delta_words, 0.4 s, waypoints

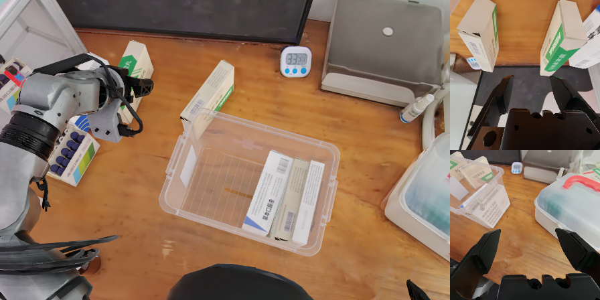R 306 533 -10, -19 59 78, 98 8 17, 82. L -166 566 331, 20 80 57, -96 6 26, 57. Camera 722, 0 94 33, 100 0 0

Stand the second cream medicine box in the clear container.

R right 0 L left 47 down 39 away 37 tipaway 8 cw 1 tipleft 2 open 1
